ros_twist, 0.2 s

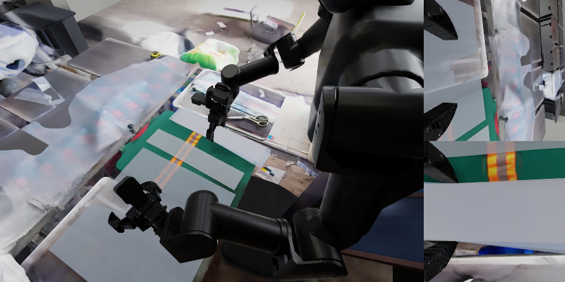R 348 -133 15, 2 0 -100, -19 -98 0, 96. L 480 334 166, 79 -22 -57, -28 -96 -1, 105. Camera 146 478 799, 21 -57 -79, -94 -35 1

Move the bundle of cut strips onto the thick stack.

right_twist: {linear: {x: 0.001, y: -0.003, z: 0.005}, angular: {x: -0.01, y: -0.02, z: 0.01}}
right_gripper: {position: 0.080}
left_twist: {linear: {x: 0.000, y: 0.000, z: 0.000}, angular: {x: 0.00, y: 0.00, z: 0.00}}
left_gripper: {position: 0.105}
